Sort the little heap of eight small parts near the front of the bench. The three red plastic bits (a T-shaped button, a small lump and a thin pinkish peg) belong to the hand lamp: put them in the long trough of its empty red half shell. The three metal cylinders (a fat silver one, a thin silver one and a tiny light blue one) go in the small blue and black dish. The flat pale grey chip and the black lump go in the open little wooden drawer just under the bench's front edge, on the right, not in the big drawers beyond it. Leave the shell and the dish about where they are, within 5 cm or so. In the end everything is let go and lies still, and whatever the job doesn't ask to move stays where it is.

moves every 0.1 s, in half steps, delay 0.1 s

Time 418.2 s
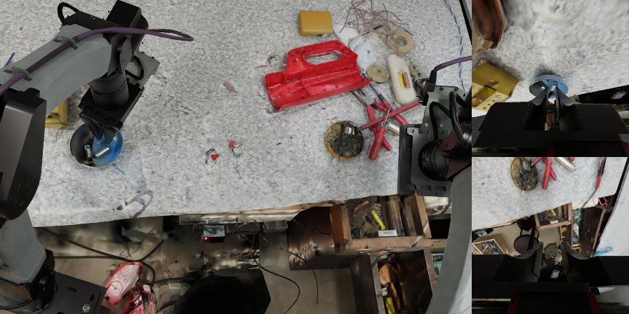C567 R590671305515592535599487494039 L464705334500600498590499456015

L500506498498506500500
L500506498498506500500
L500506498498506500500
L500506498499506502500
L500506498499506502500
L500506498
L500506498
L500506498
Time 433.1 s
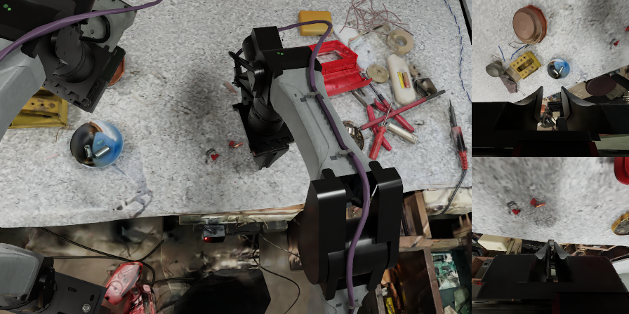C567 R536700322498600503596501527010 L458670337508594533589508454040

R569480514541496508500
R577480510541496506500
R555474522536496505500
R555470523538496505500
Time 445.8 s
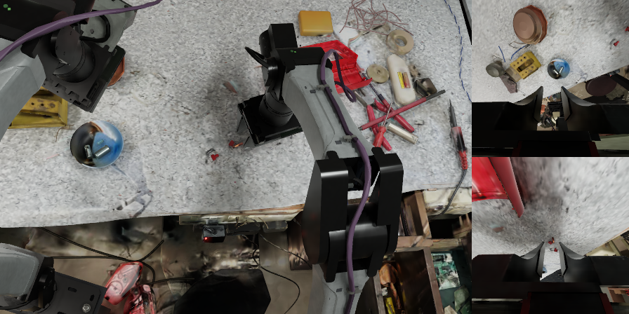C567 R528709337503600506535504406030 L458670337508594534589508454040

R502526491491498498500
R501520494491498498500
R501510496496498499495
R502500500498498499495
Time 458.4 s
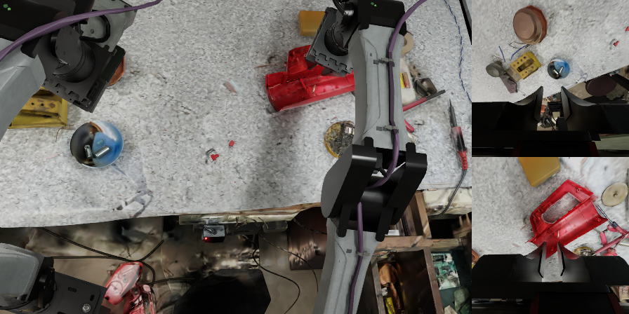C567 R559693371503590544593513466024 L458670337508594534589509454040

R447488429478508501500
R454502429475510500500
R451500426477512499500
R440490422479512499500
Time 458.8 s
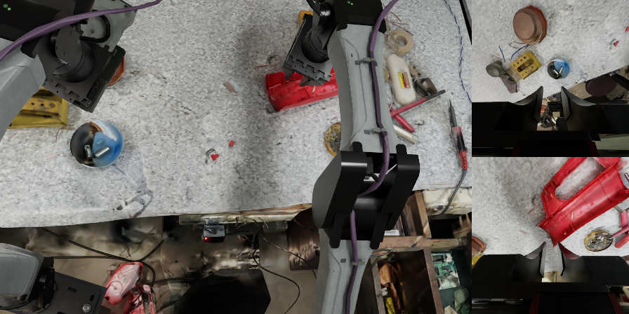C567 R549693363501593536592513463024 L458670337508594534589509454040

R428480419482510500500
R427476423484510500500
R433480422482512500500
R437492421480512501500
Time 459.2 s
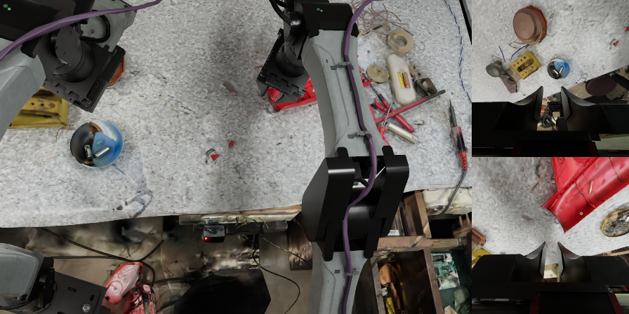C567 R536693353500596528590512459024 L458670337508594534589509454040

R437500419478512501500
R439504418476512504500
R454516431476510502500
R469526442476510502500
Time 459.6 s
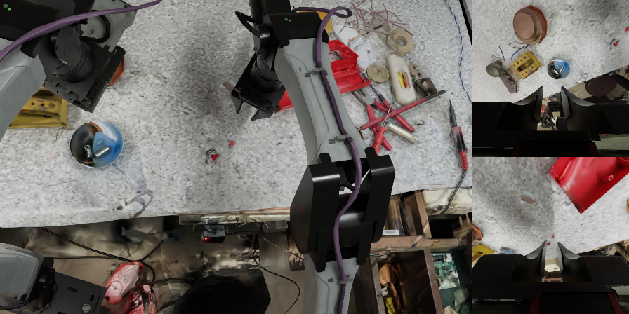C567 R526696344499598520588510454024 L458670337508594534589509454040

R484530450476508502500
R489534455475508500500
R490536459475506500500
R490534461477502499500
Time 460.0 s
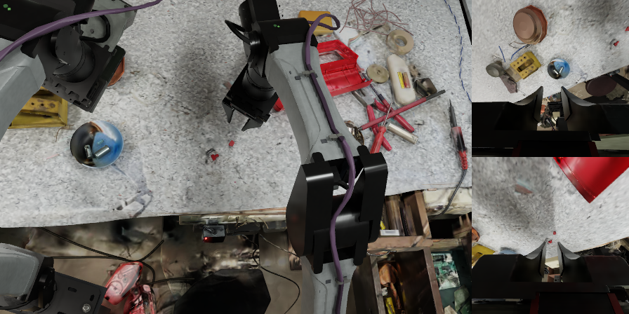C567 R523699341499599516586509449024 L458670337508594534589509454040

R491540465479500499500
R492542469481500498500
R494544475483498498500
R494544483487498499500
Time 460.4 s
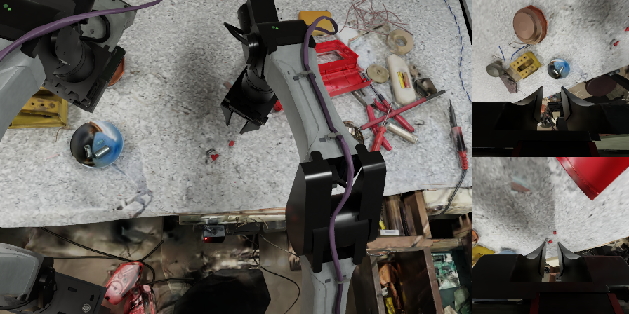C567 R523700340498599514585508448024 L458670337508594534589509454040

R493544487492498500500
R493540487492498500500
R495532487491498498500
R499524488491498496500
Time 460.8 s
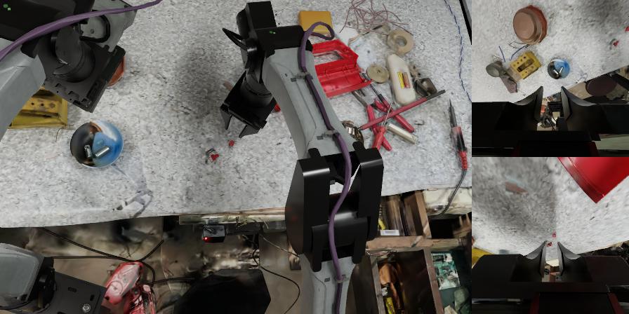C567 R523703340498599513585508448024 L458670337508594534589509454040

R499524486490498494500
R498522484491498496500
R498522484491498496500
R498524484491498496500
R498522484489498497500
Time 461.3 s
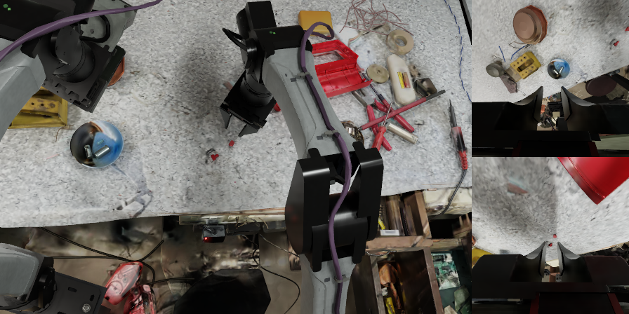C567 R523703340498599514585509448024 L458670337508594534589509454040

R498522482489498497500
R498522482489498497500
R498522482489498497500
R498522482489498497500
R498522482489498497500
R498520484491498496500
R501514485491498496500
R503508487493500498500
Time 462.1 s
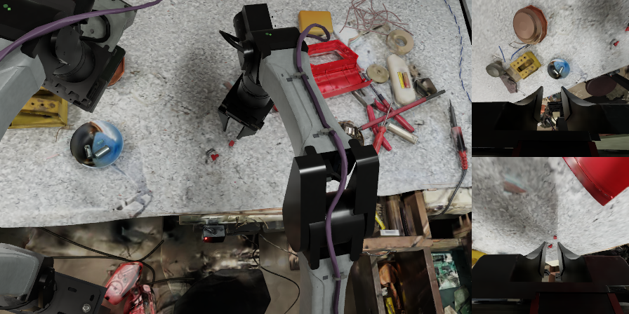C567 R522706340498599512585507448024 L458670337508594534589509454040

R505502488495500497500
R505500488
R505502488
R505500488
R505500488
R505500488
R505502488
R505502488
R505502488
R506500490
R506512484491500496500
R509524479486500495500
R509534477484500494500
R509540477484500494500
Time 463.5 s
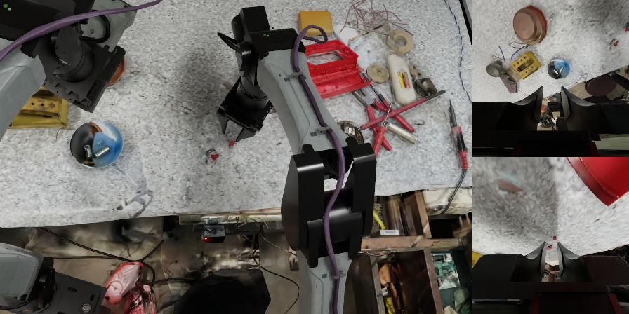C567 R522708339499600509585506448024 L458670337508594534589509454040

R509536479484500494500
R507532480486500493500
R507514486491500496495
R506500490495500497495
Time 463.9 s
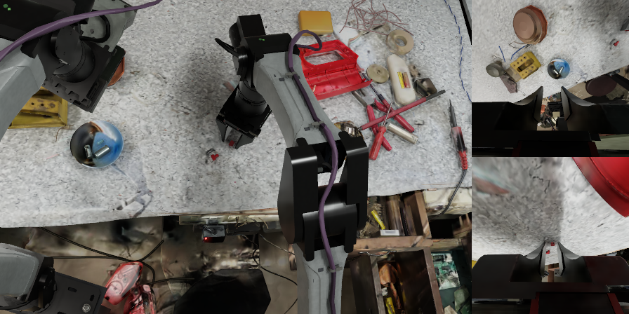C567 R522712337500600504585502448024 L458670337508594534589509454040

R506500490495500497495
R506500490495500497495
R506500490495500497495
R504500491495500497495
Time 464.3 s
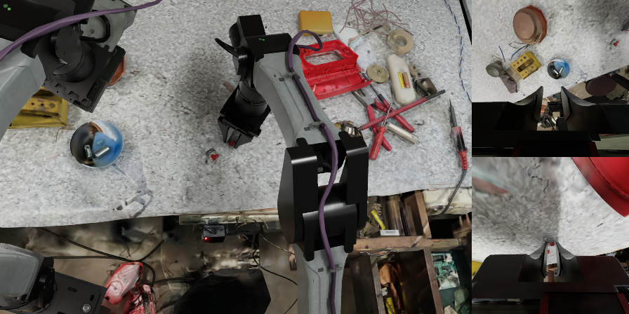C567 R522712337500600504585502448017 L458670337508594534589509454040

R504500491495500497495
R504500491495500497495
R504500491495500497495
R506500490495500497495
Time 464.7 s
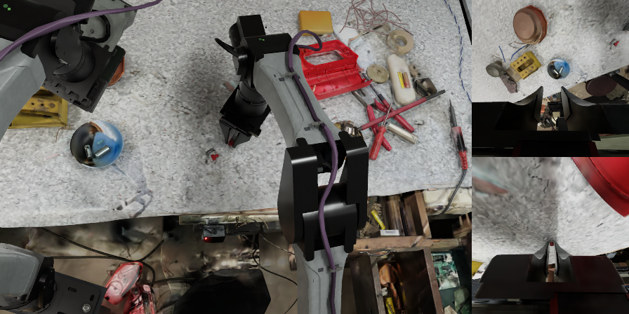C567 R522712337500600504585502448010 L458670337508594534589509454040

R504500493497500497495
R503500495498500499495
R503500497500500498495
R503500497498500499495
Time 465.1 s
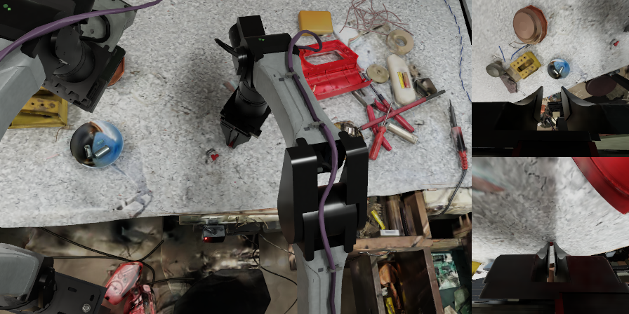C567 R523712336501600503585501448007 L458670337508594534589509454040

R503480495497500497508
R504458493495500497500
R503434497
R504420499
R504426493
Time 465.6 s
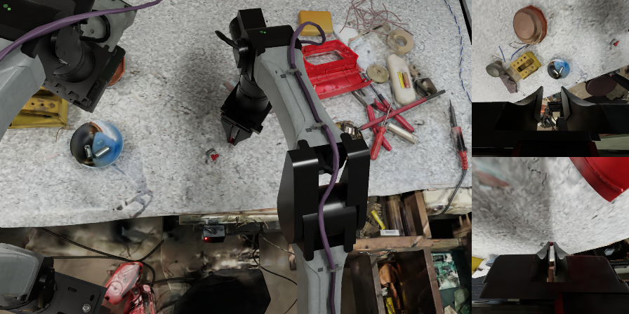C567 R522706337501600502585500448007 L458670337508594534589509454040

R505434486
R507462486
R504484493
R503500497
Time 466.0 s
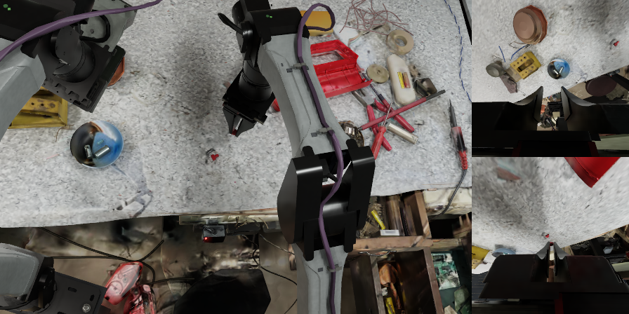C567 R522698336501600502585500448007 L458670337508594534589509454040

R502502501
hold
R503496503
R503494503
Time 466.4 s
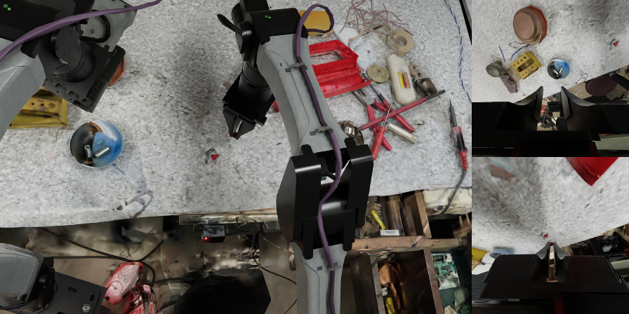C567 R523699336502600500585498448007 L458670337508594534589509454040

R503494503
R503494503
R503494503
R503494503
R503494503
R503494503
R503494503
R501494504
R500494502
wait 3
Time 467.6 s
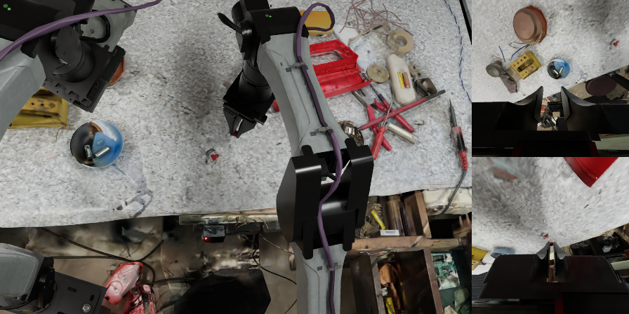C567 R523699336502600501585499448007 L458670337508594534589509454040

R519486520510490500500
R539474542520480497500
R540472544522480497500
R558470550519476495500
R575472554517472494500
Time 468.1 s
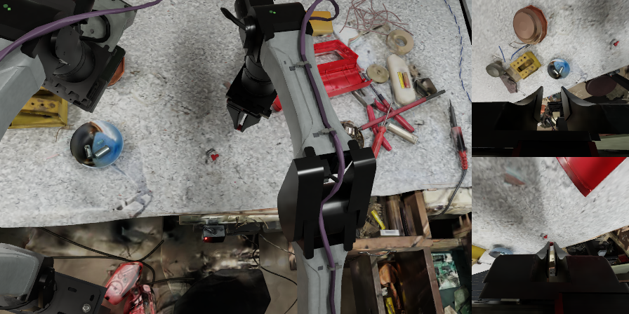C567 R525696339503600506589500454007 L458670337508594534589509454040

R567476545513476495500
R565490548513478493500
R560502551515476492500
R560502568521474495500
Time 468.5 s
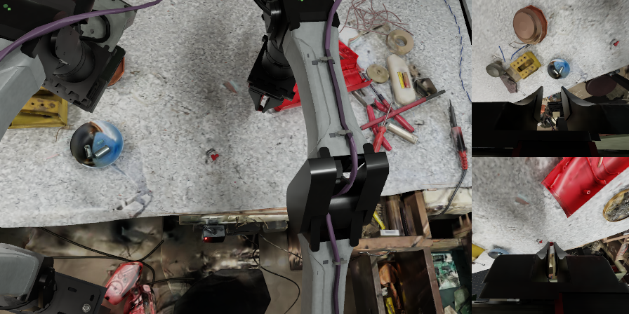C567 R534692347504599516593502463007 L458670337508594534589509454040

R569500578527472493500
R576498590535470493500
R564500585533474494500
R563502589535472493500
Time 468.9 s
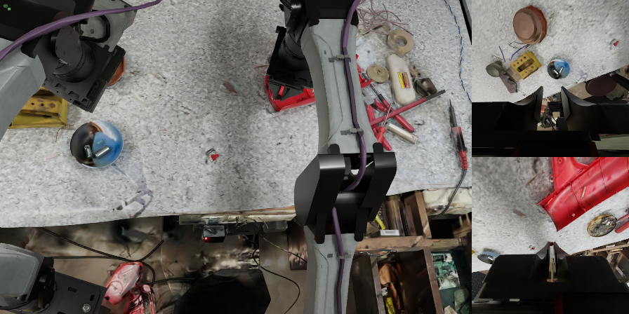C567 R543691354504597523597502474007 L458670337508594534589509454040

R564504593537470493500
R557506591536472495500
R560520592533470494500
R557534589530470495500
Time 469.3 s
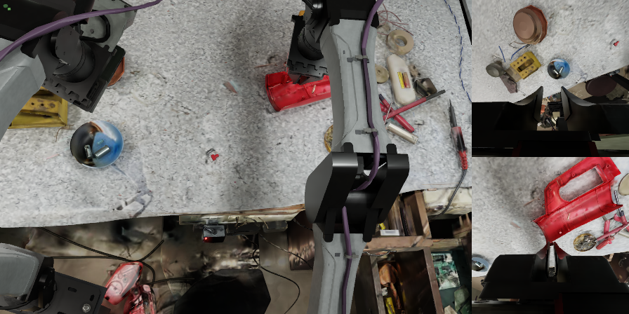C567 R552691363505593535599501485007 L458670337508594534589509454040

R546538579526472496500
R532546562518474498500
R520544547514476499500
R511546536508478500500
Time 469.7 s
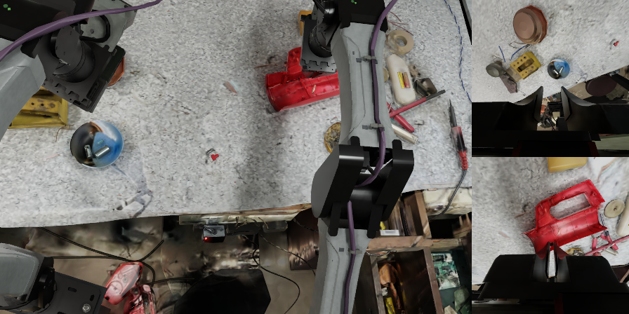C567 R558697370504591540600498496007 L458670337508594534589509454040

R510544531506482501500
R510540531509486502500
R510530531513490503500
R508524533515494502500
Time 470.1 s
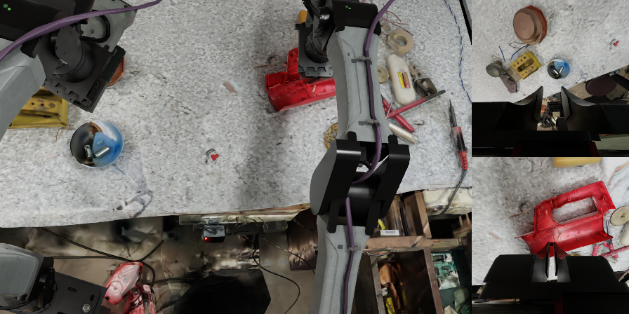C567 R558703370502593537600497503007 L458670337508594534589509454040

R508512533515496502500
R504494534517498502500
R501494529515498502500
R497496521511498503500
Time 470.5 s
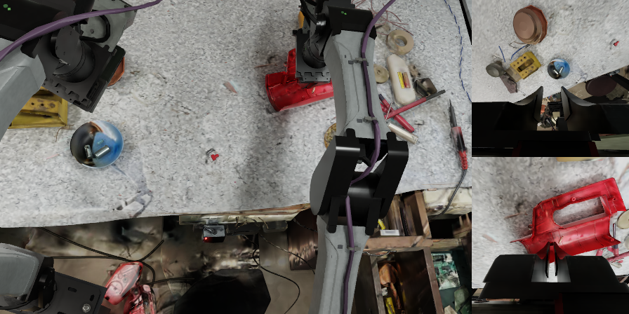C567 R558707369502593537600497504007 L458670337508594534589509454040

R495496520511500503500
R497492521511500503514
R501492522511500503509
R501492522511500503505
